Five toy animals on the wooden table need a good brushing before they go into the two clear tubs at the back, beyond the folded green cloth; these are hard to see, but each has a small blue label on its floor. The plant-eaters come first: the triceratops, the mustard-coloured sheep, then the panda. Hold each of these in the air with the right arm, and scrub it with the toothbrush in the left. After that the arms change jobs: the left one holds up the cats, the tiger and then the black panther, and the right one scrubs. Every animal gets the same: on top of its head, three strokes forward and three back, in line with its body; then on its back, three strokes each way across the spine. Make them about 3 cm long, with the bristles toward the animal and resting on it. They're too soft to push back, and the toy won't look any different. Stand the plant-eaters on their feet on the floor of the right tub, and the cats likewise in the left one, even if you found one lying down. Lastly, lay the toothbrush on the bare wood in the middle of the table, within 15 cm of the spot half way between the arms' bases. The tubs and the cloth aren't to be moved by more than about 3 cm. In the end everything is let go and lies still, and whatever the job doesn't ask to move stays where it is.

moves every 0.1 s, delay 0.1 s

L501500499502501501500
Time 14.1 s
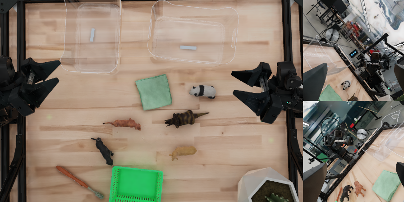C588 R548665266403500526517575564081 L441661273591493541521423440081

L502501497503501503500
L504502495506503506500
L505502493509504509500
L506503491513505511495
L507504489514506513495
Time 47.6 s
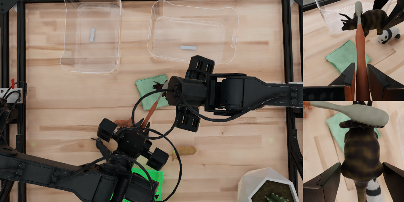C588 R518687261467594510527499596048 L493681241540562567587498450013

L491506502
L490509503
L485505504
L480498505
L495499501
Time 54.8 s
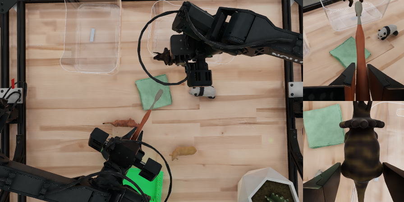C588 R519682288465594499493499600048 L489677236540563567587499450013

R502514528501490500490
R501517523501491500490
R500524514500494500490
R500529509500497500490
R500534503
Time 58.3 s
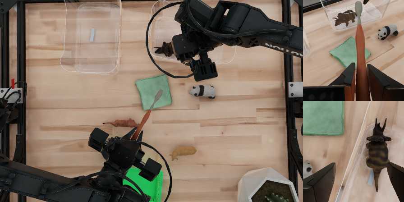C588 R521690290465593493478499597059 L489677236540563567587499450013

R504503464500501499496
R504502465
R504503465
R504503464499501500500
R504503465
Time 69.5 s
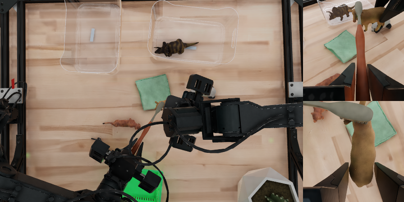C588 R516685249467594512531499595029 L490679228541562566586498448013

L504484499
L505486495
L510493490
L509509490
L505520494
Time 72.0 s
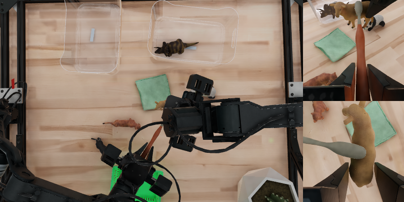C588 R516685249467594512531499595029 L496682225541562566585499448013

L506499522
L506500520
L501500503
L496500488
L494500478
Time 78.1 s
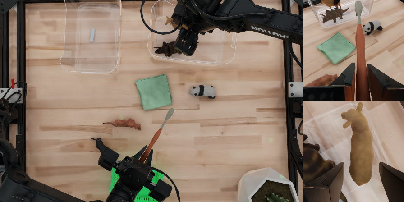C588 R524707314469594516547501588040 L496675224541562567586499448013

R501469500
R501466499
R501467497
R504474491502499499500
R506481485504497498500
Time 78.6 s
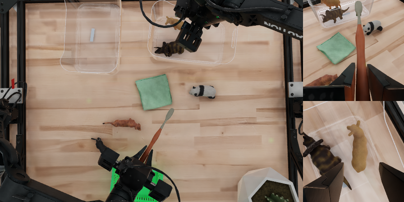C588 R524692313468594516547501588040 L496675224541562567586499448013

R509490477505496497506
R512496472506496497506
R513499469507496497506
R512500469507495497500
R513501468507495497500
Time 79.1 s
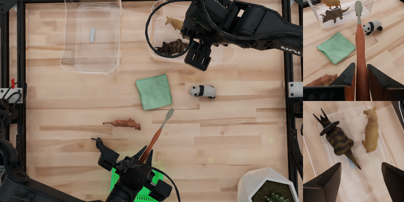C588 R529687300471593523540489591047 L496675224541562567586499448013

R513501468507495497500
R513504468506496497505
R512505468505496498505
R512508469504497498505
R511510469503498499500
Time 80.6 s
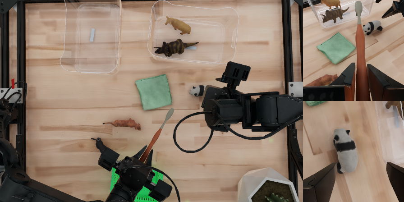C588 R544696264474590535526472592058 L496675224541562567586499448013

R503503494
R501502495
R501501496
R502501496
R502502495
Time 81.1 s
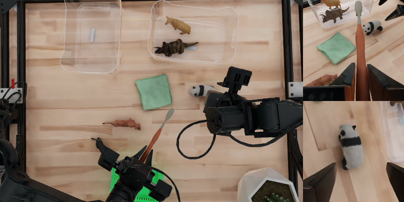C588 R545697261473589536526471592058 L496675224541562567586499448013

R502502496501500499500
hold
hold
hold
hold
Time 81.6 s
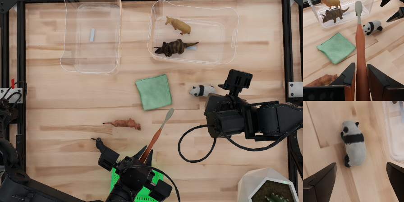C588 R546697260474589537525470592058 L496675224541562567586499448013

R499503501
R498507502
R497515504
R497520505
R496524505
R495525506
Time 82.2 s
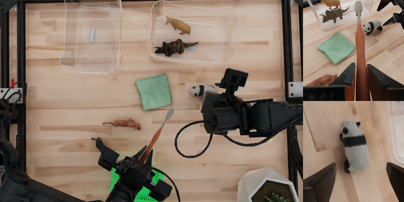C588 R544704261474589537526470592058 L496675224541562567586499448013

R496520505
R498515504
R499509502500500500460
R500505501500500500460
R500502500500500500460
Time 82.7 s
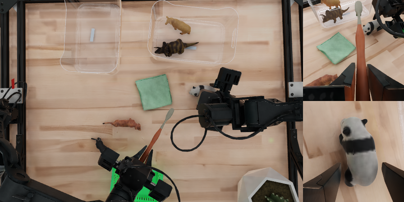C588 R543711263474589537526470592042 L496675224541562567586499448013

R501501500500500500463
R501501500500500500463
R501501500500500500463
L500500503500502500490
L501500505500504500490
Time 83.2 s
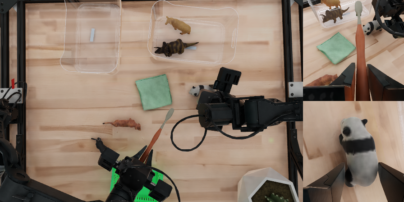C588 R543711263473589537526470592038 L495676224542562566585499448013

R501497500 L503500512500507500490
R501493500 L504500515500510499490
R499484499 L505501520500513499490
R498477499 L505500522500515499490
R495470498 L505502523501515500490
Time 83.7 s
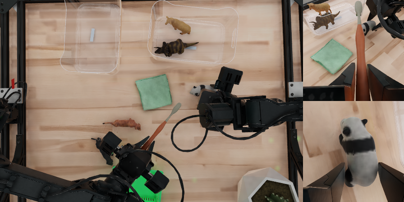C588 R543709263474589537526470592038 L497676230551562560577498437013

R493468497 L505503522501515500490
R488467495500502501490 L504504517500512499490
R486470494500503502490 L502505513500509499490
R490482495 L501504507500504500490
R489486494500502501490 L500504503
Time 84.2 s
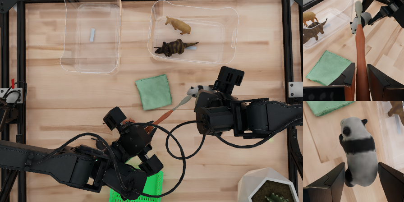C588 R538694261474589537528470591038 L499678240564561547561497421013

R488487493500502501490 L500503502500501500490
R487485493500503502490 L500503501
R491491495 L500502501
R492494496
R492496495500501501490
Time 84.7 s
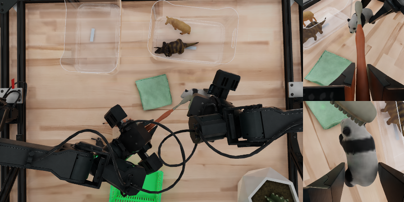C588 R534689258474589538532470590038 L499679240564561546560497420013

R492495495
R493496496
R495496497500501501490
R495497497
R495497497500501501490
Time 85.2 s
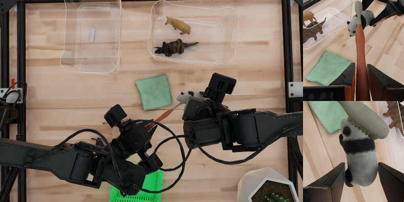C588 R531688256474589539533470590038 L499679240564561546560497420013

R495497497
R496497498500501501490
R497498499
R498498499
hold
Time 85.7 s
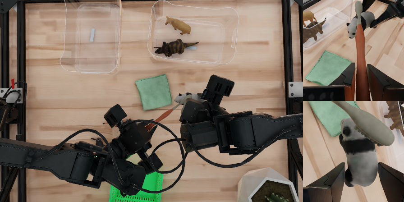C588 R529687255474588539534470589038 L499679240564561546560497420013

hold
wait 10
L500509500500500499490
L500517501500500497490
L500517500
L501511500
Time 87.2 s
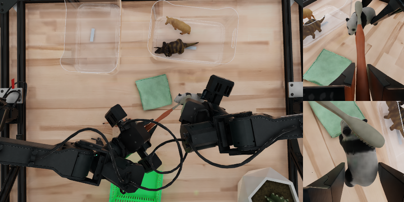C588 R529687255474588539534470589038 L499683241566560545559495420013

L493507501
L484506503
L479506504
L480505504
L496501501
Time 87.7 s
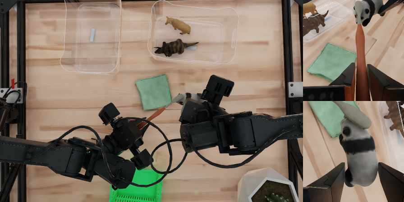C588 R529687255474588539534470589038 L494686242566560545559496419013

L512497497
L521494496
L521494497
L504499499
L488503502
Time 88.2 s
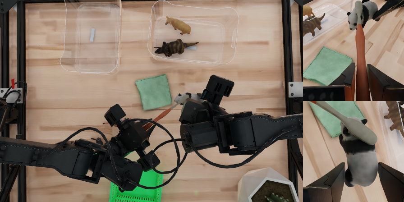C588 R529687255474588539534470589038 L498685241566560545559495420013

L480506504
L480505504
L496501501
L512497497
L521493496
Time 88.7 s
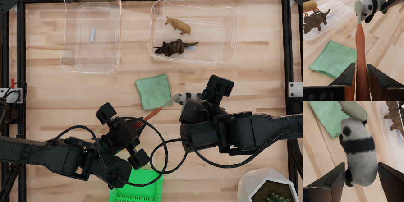C588 R529687255474588539534470589038 L493686242566560545559496420013

L520494497
L504499499
L488503502
L480506504
L480505504
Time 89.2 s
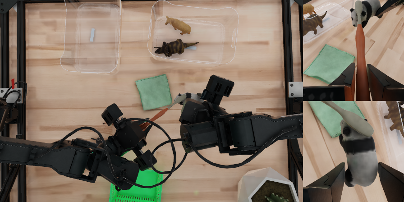C588 R529687255474588539534470589038 L495686241566560545559496419013

L496501501
L512497497
L521493496
L521494497
L512490498
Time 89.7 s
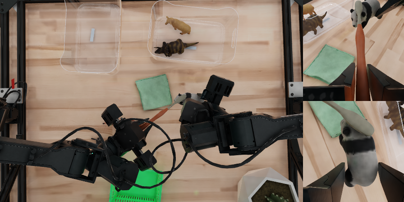C588 R529687255474588539534470589038 L497685241566560545559495420013

L503485499
L504488494
L508493487
L507504489
L505510494
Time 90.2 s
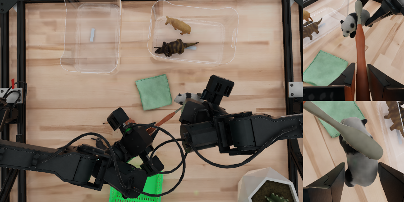C588 R529687255474588539534470589038 L501681238566560545559496419013

L503512499
L501511499
L501505508
L503499517
L503497521
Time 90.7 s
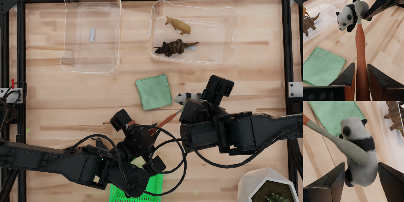C588 R529687255474588539534470589038 L502685239566560545559495420013

L503499520
L500501503
L498500488
L497501478
L497503479
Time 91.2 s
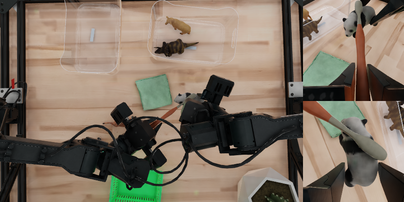C588 R529687255474588539534470589038 L502685241566560545559496419013

L500500496
L503497513
L504498523
L503499521
L500501503
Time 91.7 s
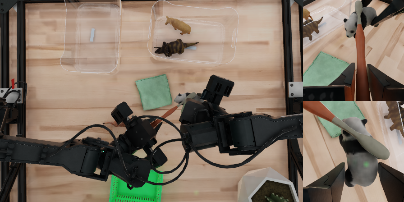C588 R529687255474588539534470589038 L503685243566560546560495420013

L498499487
L497500478
L497503480
L500501497
L502498513
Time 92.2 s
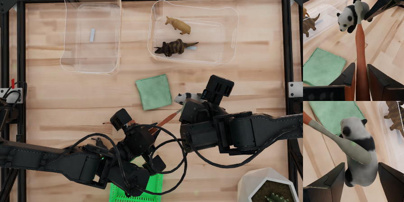C588 R529687255474588539534470589038 L502685238566560545559496419013

L503498522
L503499520
L501499504
L498500488
L497501478
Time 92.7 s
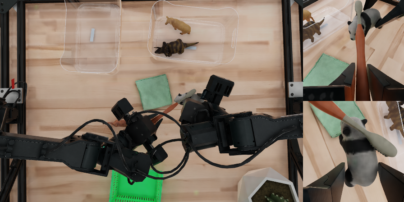C588 R529687255474588539534470589038 L503685243566560545559496420013

L497503481
L498503489
L499495495
L500488500
L500483501
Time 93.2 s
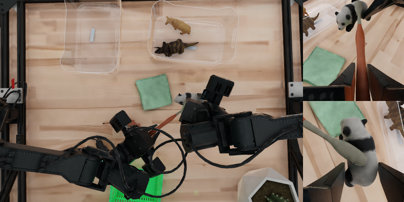C588 R529687255474588539534470589038 L502684237566560545559496419013

L500480501
L499488500
L500495500
hold
hold
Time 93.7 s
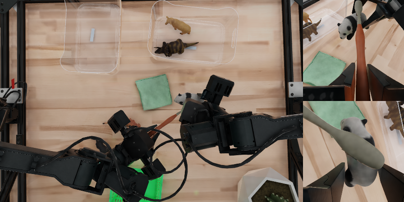C588 R529687255474588539534470589038 L501679237566560545559496420013

R504499502500503500490
R507497504499505500490
R513494508499509500490
R518491512499512499490
R525489515499516499490 L504501502
R528488517499519499490 L508502502
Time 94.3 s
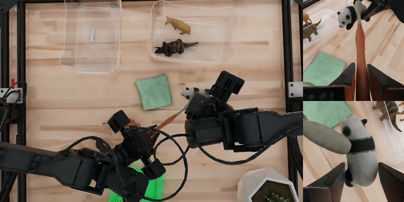C588 R535684259480589541546471584038 L502679237566560545559496420013

R529487518498520499490 L515504505500498501490
R529486518498520499490 L521506507
R529486518499520499490 L527507510500497501490
R529487518499520499490 L530510512500497501490
R523490520499520499490 L531512513500497501490
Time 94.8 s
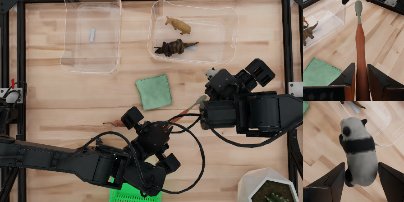C588 R549677268497590544572471564038 L511681240564560548562496422013

R517493522499520499490 L530513514500497501490
R507499524498520500490 L529514516500497501490
R501504527498520500490 L528515517500497501490
R495509530499519499490 L527517518500497501490
R491511531499519499490 L525518519500497502490
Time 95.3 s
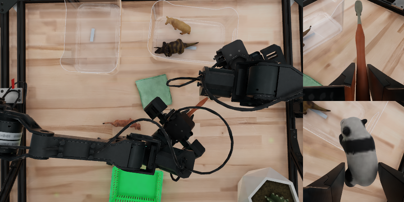C588 R554676280513591541589472536038 L526688248560561551566497425013

R490510528499518499490 L523519520500497502490
R492509525499516499490 L522520521500497501490
R494507520499513499490 L521520521499497501490
R495507517499511500490 L520520522499497501490
R493507518499511500490 L518522522500497501490
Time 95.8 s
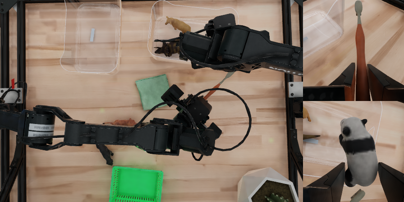C588 R550681293524591535595471510038 L537698259556563554570498429013

R492509521499513500490 L516523523
R493514520499513499490 L512525519500498501490
R494520518499512499490 L510526517
R496527512499507500490 L507525511
R497531507500504500490 L504524506500499501490
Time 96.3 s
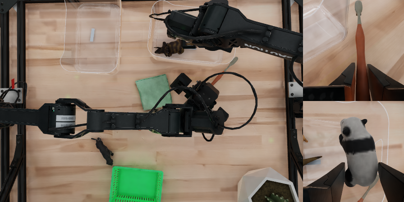C588 R546688302532591528595469491038 L543710268553564556573499432013

R498534502 L502518502
R498535500 L501513501
R499532500 L500508500
R499528501 L499504500
R499520500 L499503500500500500514
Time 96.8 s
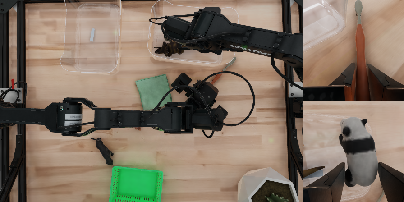C588 R545704303532591527595470489038 L544717269552564556573499432013

R500515500 L499502500500500500514
R500508500 L499502500500500500512
R500505500
R501502500500500500514 L500497500
R501501500500500500514 L499494500
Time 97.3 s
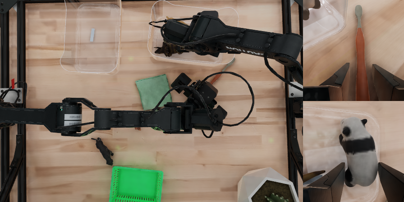C588 R546709303532591527595470489038 L544717269553564556573499432026

R501501500499500500513 L499484500
L500477500
R500497500 L495475498500502501500
R500494499 L490475496499503502500
R500487499 L481483493498506504500
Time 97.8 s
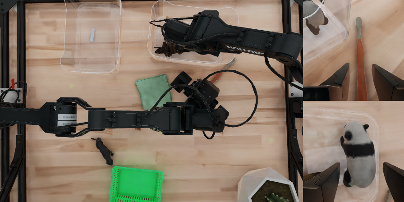C588 R546709303532591526595470489050 L542708269553565555573499431026

R500481499 L475489491498508505500
R500472500 L469495489498509506505
R500467500 L467496487498510506505
R500467497501501500500 L466498487498510506505
R500471493 L467497487498510506500
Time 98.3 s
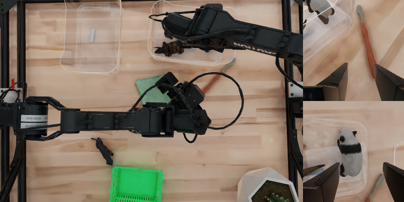C588 R546697303532591527595470489050 L529703264554572545562503422031

R498479486503504501495 L467497486497511507500
R497485480505506502495 L466497487497511507500
R496492472507509502493 L466497486497510506500
R495498467508511502495 L466498487498510506500
R495500465508512503494 L466498487498511506505
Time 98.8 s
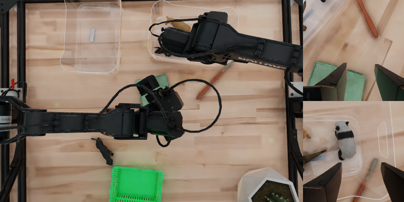C588 R544688294532589531594474477044 L512701257552579531547504412032

R495500465508511503500 L466497487498511507505
R495502466508512502495 L466497487497510507505
R495504467509512502500 L466497487497510507500
R494511470509512503500 L466497486497510506500
R495516474509512503500 L465497487498510506500
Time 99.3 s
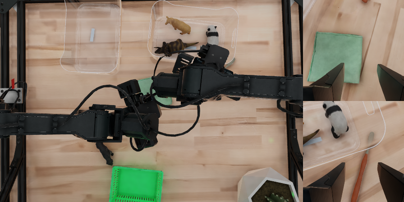C588 R542689277535586538588484455037 L495699250547586518530504405039

R496523478509513503500 L465497487498510506500
R497528480510514503500 L466497487497511507500
R498525485509512502500 L469498487497510506505
R498519489506508501500 L473498490498508505505
R499514493504506501500 L479498492499506504500
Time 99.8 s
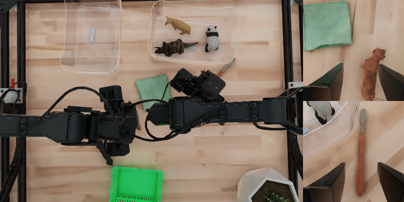C588 R540699267539581543577496437037 L480697244541591507513502401040

R499508496502503501500 L488499495499504502500
R499504497502502500500 L490499496499504502500
R500504498 L489499496499503502500
R500503499501501500500 L489499496499503502500
R500503499 L491500497499503502500
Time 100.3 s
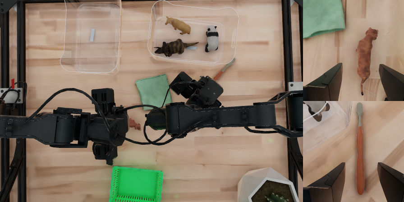C588 R540703265541579545574500433037 L473696241537593502506500400043

R500502499 L494499498
R500502499500501500500 L495499498
R501502499 L495500498500501501500
R500502499 L494500498500502501500
R500502499 L495499498
